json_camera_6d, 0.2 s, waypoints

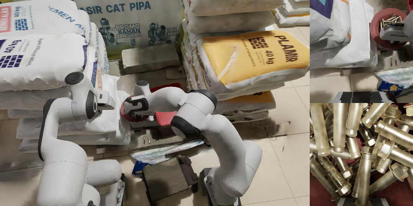R -108 92 1278, -13 73 68, 99 9 9, 15. L -286 36 942, 2 45 89, 100 -2 -1, 17. Camera 1302, -2 -50 -87
{"right": {"position": [-0.108, 0.092, 1.278], "rotation": [0.001, -0.682, 0.731, 0.992, 0.093, 0.085], "gripper": 0.015}, "left": {"position": [-0.286, 0.036, 0.942], "rotation": [-0.018, -0.892, 0.453, 1.000, -0.023, -0.006], "gripper": 0.017}}

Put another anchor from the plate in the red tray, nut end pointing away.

{"right": {"position": [-0.103, 0.081, 1.268], "rotation": [0.001, -0.683, 0.730, 0.992, 0.092, 0.084], "gripper": 0.009}, "left": {"position": [-0.286, 0.036, 0.942], "rotation": [-0.018, -0.892, 0.451, 1.000, -0.024, -0.006], "gripper": 0.018}}
